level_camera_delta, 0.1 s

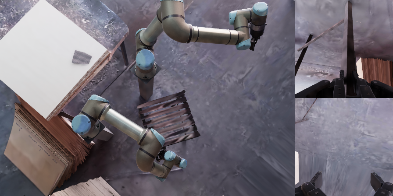R 672 1560 655, 26 93 -25, 51 9 85, 88. L 61 2243 0, -66 68 30, -41 0 -91, 18. Camera 1797, 0 98 20, 100 0 0

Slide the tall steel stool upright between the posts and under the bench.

R500500500500500500500 L488499495500503500499
